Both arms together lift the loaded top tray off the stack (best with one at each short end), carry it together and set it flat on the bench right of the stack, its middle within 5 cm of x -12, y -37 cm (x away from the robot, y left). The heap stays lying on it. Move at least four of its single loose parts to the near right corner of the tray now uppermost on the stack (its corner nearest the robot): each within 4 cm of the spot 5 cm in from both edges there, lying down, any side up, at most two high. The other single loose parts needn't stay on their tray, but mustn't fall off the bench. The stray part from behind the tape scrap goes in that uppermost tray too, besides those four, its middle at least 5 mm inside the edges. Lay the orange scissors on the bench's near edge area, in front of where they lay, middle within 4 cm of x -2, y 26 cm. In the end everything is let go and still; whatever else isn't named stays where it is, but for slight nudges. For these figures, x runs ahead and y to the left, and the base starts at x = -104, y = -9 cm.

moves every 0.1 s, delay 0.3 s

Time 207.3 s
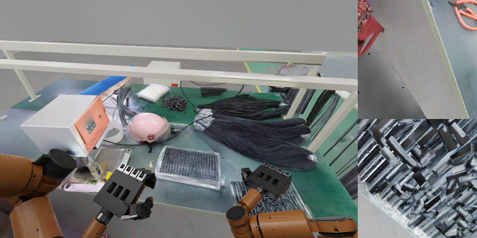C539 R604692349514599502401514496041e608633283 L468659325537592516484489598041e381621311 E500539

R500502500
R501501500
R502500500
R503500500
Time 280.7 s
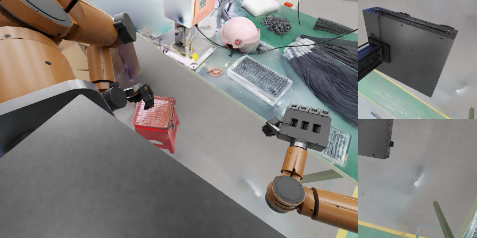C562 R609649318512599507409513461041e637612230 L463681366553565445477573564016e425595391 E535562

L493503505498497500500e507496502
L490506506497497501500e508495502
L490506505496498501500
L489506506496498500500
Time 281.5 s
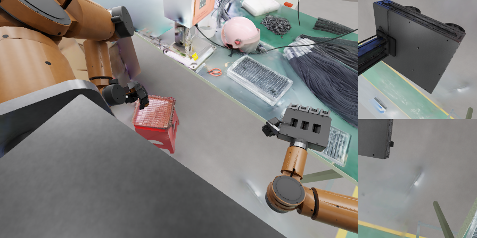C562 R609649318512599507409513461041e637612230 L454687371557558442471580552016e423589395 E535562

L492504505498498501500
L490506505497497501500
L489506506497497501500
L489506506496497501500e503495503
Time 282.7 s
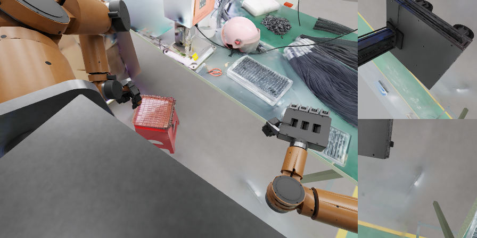C562 R609649318512599507409513461041e637612230 L442694378563550440464586535016e421583399 E535562

L490507505497498501500
L489507506496497501500
L489506506496497501500
L490505505497498500500
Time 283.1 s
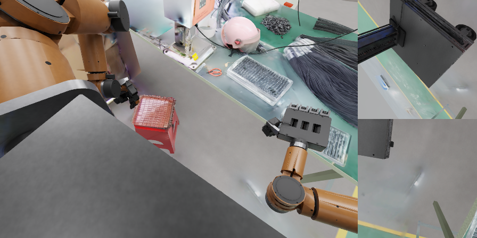C562 R609649318512599507409513461041e637612230 L437697380565548440462588529016e420582399 E535562

L491505505497498500500
L489507505497498501500
L489507506497497501500
L489506505497497501500
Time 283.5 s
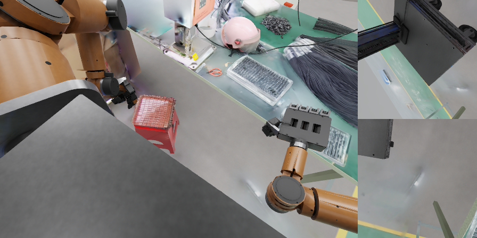C562 R609649318512599507409513461041e637612230 L432700383567544440460589522016e418580400 E535562

L489506505497498500500
L489507505496498500500
L489507505496497501500
L490505505497498501500
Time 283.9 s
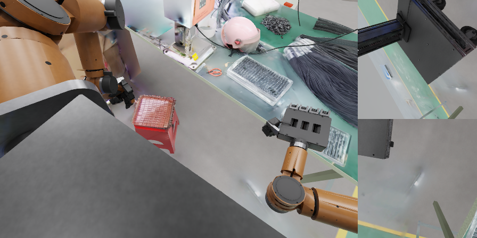C562 R609649318512599507409513461041e637612230 L428703385569542441459590516017e416580401 E535562

L490505505497498501500
L490507505497497501500
L489507505497497500500
L489507505497498500500
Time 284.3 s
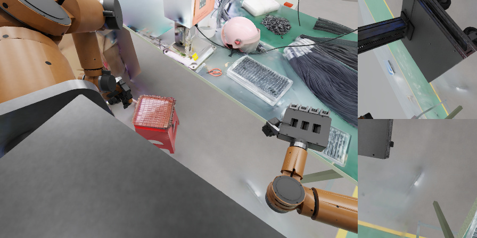C562 R609649318512599507409513461041e637612230 L423706387571539441458590509017e414579401 E535562

L489507505497498501500
L489507505496497501500
L489507505496497501500
L491505504497498501500
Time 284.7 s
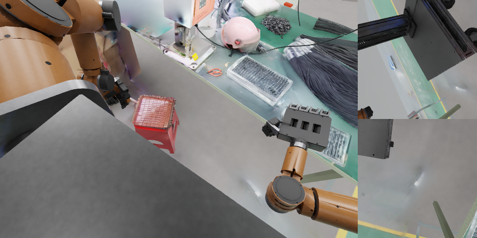C562 R609649318512599507409513461041e637612230 L419709389573537442457590503017e412580401 E535562

L491505504497498500500
L489507505497498500500
L488508504497498501500
L489507504497497501500
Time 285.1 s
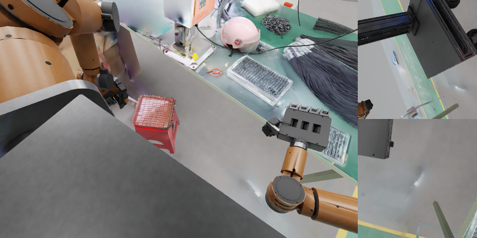C562 R609649318512599507409513461041e637612230 L415712391575534443456590496017e411580400 E535562

L489507504497498501500
L489507504496498501500
L489507505496497500500
L490506504497498500500
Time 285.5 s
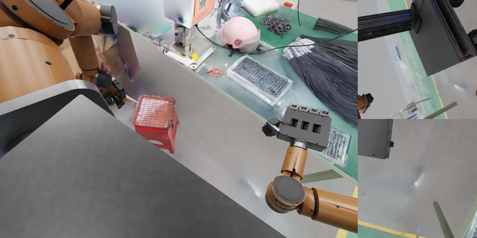C562 R609649318512599507409513461041e637612230 L410715393577532445456589489017e408582399 E535562

L490506503497498501500
L490507504497498501500
L489507504497498501500
L488507504497497500500
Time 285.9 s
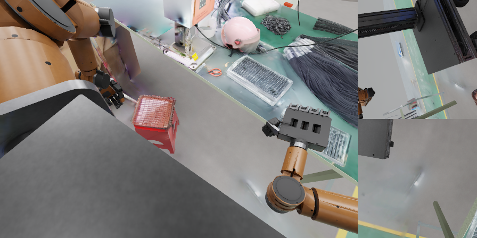C562 R609649318512599507409513461041e637612230 L405718395579529446456588483017e405584398 E535562

L489507504497497500500
L488507504496498501500
L489507504496498501500
L489506504497498501500
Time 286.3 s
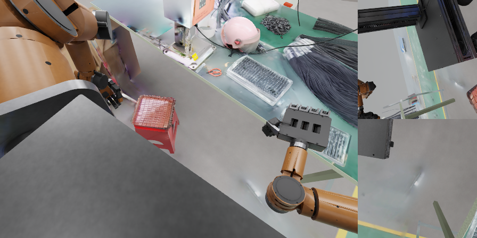C562 R609649318512599507409513461041e637612230 L401721396581527448456587476017e401586396 E535562

L491506503498498501500
L491505503498498501500
L492504502497498500500e478502490
L492504503
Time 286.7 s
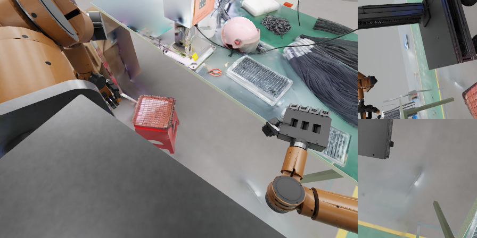C562 R609649318512599507409513461041e637612230 L397724398583525449456585470017e395588393 E535562

L493503505499498500500
L494503502498498500500
L494503503
L495503502499499501500
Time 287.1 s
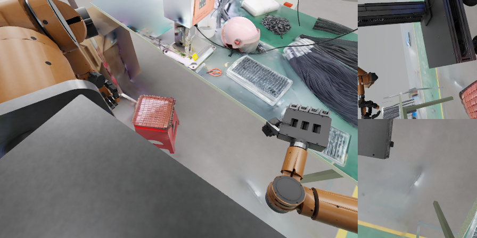C562 R609649318512599507409513461041e637612230 L394726399584523450457583466017e388590389 E535562

L496502502498498501500
L497502502
L497502502
L498502501499499500500
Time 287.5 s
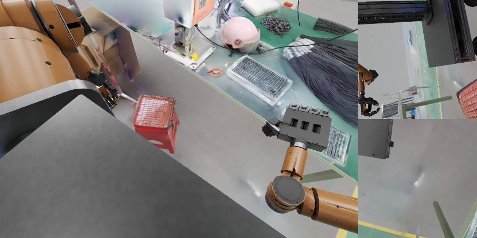C562 R609649318512599507409513461041e637612230 L391728400584523451457582463017e384592386 E535562

L498502501
L498501501
L498501500499499500500
L498501501
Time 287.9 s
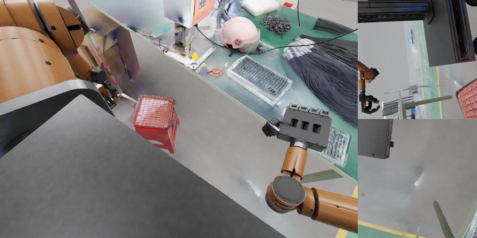C562 R609649318512599507409513461041e637612230 L390728400585522452457582462017e382594385 E535562

L498501502
L498502501
L498501500499499500500
L498501500
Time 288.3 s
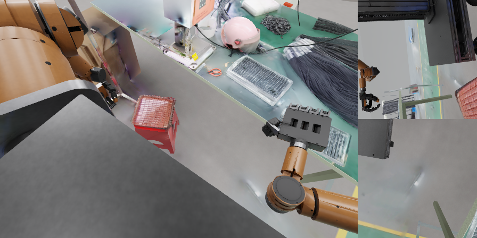C562 R609649318512599507409513461041e637612230 L389729401585522452457581460017e382595383 E535562

L498501501
L499501501499499500500
L499501501
L499501501
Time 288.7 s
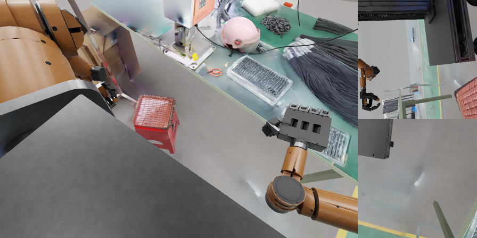C562 R609649318512599507409513461041e637612230 L388730401586521453458581459017e382597382 E535562

L499501500
hold
hold
hold
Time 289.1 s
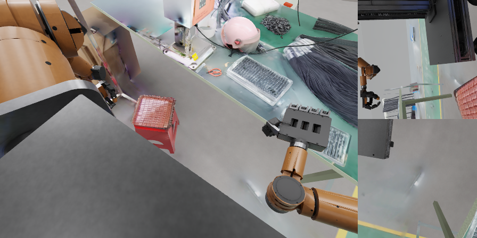C562 R609649318512599507409513461041e637612230 L388730401586521453458581458017e382599381 E535562

hold
L500506500
L500512500
L502513501
L503514501
L504514501
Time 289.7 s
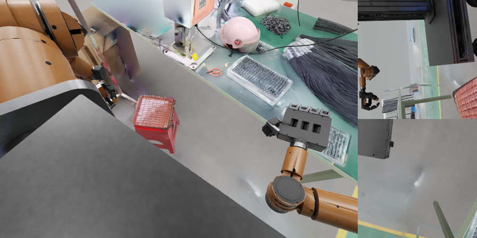C562 R609648318512599507409513461041e637612230 L387732401585521452457580459017e384602379 E535562

L501515500
L501510500
R499498500 L501510500
R500496500 L501513501
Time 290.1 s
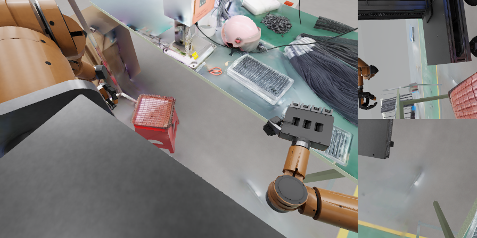C562 R609647316512599507409513462041e636613228 L389736402585521452457581459017e388610376 E535562

R500497500 L501515500
R500497500 L501515500
R500496500 L501515500
R500496500 L501515500
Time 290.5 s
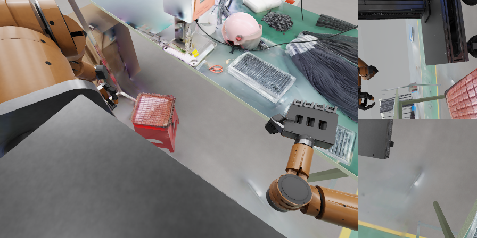C561 R607640324512599507409513460041e637608238 L386732406586521454458581458017e387606380 E535562

R500495500 L500510500
R500494500 L500510501499499500500
R500493499 L501513501
R499497500 L501516501
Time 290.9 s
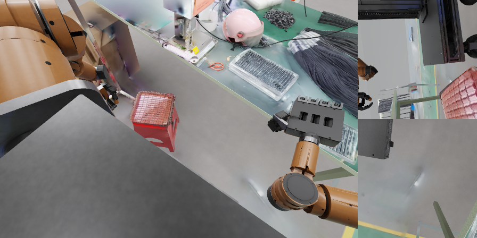C562 R607636316512599507409513461041e637608231 L387733398586521453458580458017e387607372 E535562

R500496500 L501515500
R500495500 L501515500
R500494500 L501515500
R500494499 L501510500
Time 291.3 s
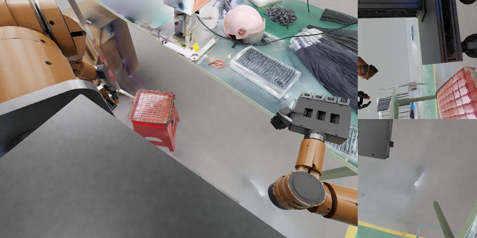C561 R609633321512599507409513460041e639608238 L388735402587520455459580457017e388609376 E535562

R500495500 L501509500
R500494500 L501512500
R500495500 L500515500
R500496500 L501516500
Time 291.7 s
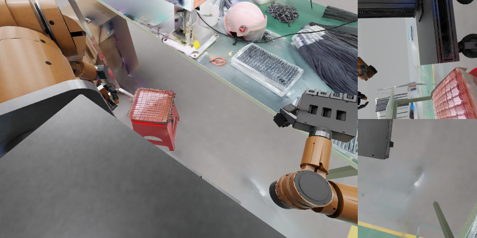C562 R607626318512599507409513461041e637606237 L388734401586520454458580457017e387609374 E535562

R500497500 L501516500
R500496500 L501515500
R500495499 L501509501
R500494499 L501510501
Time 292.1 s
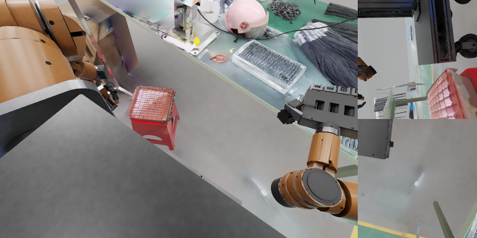C562 R608621317512599507409513461041e637605238 L389735400586520454458580457017e388609374 E535562

R500493500 L501513500
R500496500 L500515500
R500496499 L500515500
R500496500 L501515500
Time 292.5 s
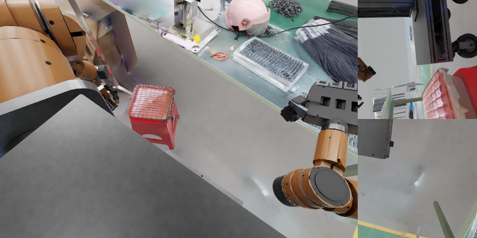C562 R615616321512599507409513461041e644603243 L396735404586520454458580457017e396609377 E535562

R500495500 L501515500
R500495500 L501510500
R500495500 L501510500
R500494499 L501513500
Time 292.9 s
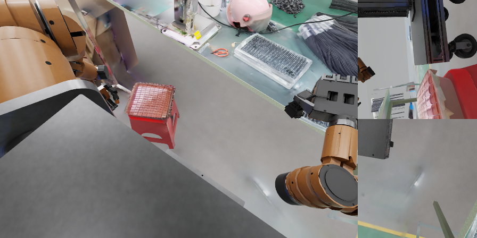C562 R609614317512599507409513461041e638603241 L391738400586520454458580457017e390612373 E535562

R500496500 L500515500
R500496500 L501515500
R500496500 L501515500
R500495500 L501515501
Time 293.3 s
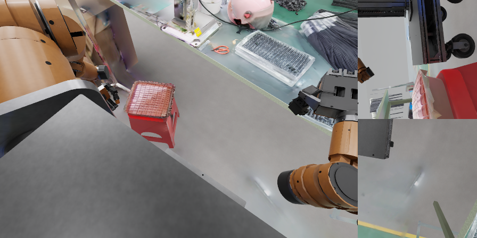C562 R609607318512599507409513461041e637600244 L391737402586520454458580457017e390611375 E535562

R500495499 L500510501
R500495500 L500510500
R500494500 L501513500
R499496500 L501515500e505514502
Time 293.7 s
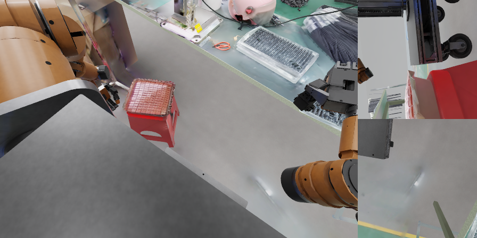C562 R609603316512599507409513462041e635598244 L392738402586520453458580458017e390612375 E535562

R500496500 L501515500
R500496499 L502515501
R500495499 L501515500
R500494500 L501510500
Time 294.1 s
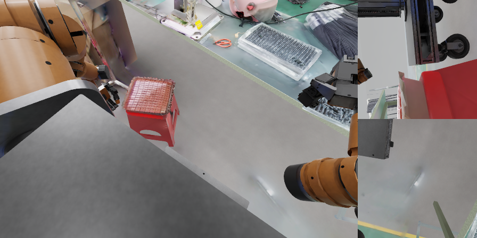C562 R609593313512599507409513461041e635591244 L391733396586520454458580457017e390608369 E535562

R500495500 L501510500
R500494499 L500513500
R500495500 L500515500
R500496500 L501515500
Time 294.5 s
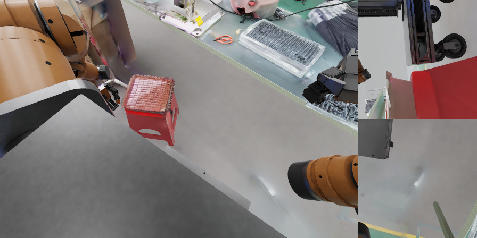C562 R608592317512599507409513461041e633593249 L391737402586521453458580458017e390612375 E535562

R500496499 L501514500
R499495500 L501512500
R500495500 L501511501
R500495500 L501510501
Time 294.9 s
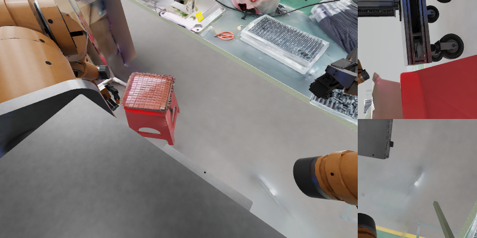C562 R609585320512599507409513461041e633587255 L391736403586520454458580457017e390610376 E535562

R500495500 L501509500
R500495499 L500508500
R499497500 L500508500
R500497500 L500507500
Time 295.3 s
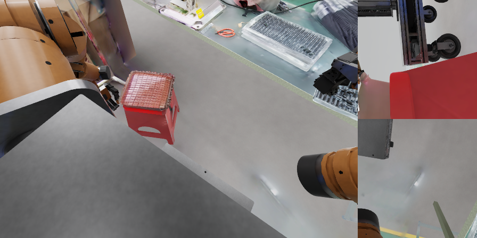C561 R608580321512599507409513461041e632584257 L391735404586521454458580457017e390610376 E535562

R501496500 L500506500
R499498500 L500506500
R500497500 L501505500
R500498500 L501505500
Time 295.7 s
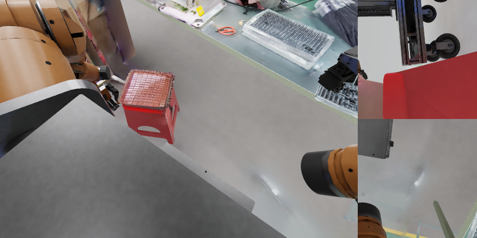C562 R607578314512599507409513461041e629584251 L390736398586521454458580457017e388611369 E535562

L500505501
L500504500
L500504500
R501498500 L500503500
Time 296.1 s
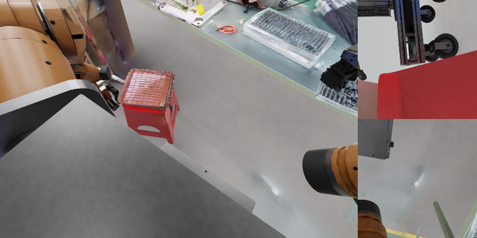C561 R610576322512599507409513460041e632583259 L393736405586521454458580457017e391612375 E535562

L500503500
L500504500
L500503500
L500503500
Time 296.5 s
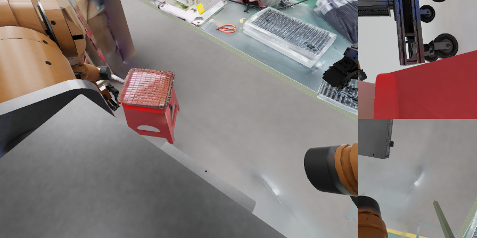C561 R610574322512599507409513460041e631583259 L393736405586520454458580457017e391612375 E535562

L500504501
L501503500
L500503500
L500503500
